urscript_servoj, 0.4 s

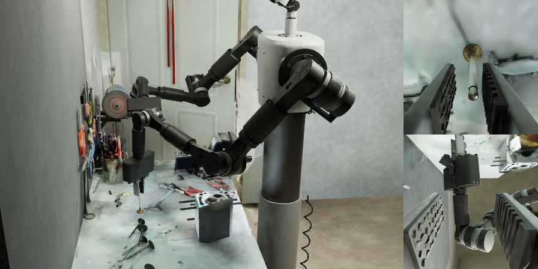R joints -50 69 63 -78 96 80 114, 557 -96 279, -4 92 -40, -100 -3 2, 38. L joints -127 -101 137 -71 -19 102 -12, 586 138 91, 4 -1 -100, -61 -79 -1, 20. Camera 521 1776 909, -10 -93 -34, -99 10 0
servoj([-0.8766, 1.2038, 1.0918, -1.3626, 1.6798, 1.3942, 1.9949]) # right
rq_move(133) # right
servoj([-2.2107, -1.7641, 2.3923, -1.2462, -0.3291, 1.7740, -0.2138]) # left
rq_move(191) # left

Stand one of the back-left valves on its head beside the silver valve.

servoj([-0.8802, 1.2099, 1.0893, -1.3586, 1.6806, 1.3933, 1.9931]) # right
servoj([-2.2388, -1.7654, 2.3823, -1.2939, -0.3491, 1.8385, -0.2279]) # left
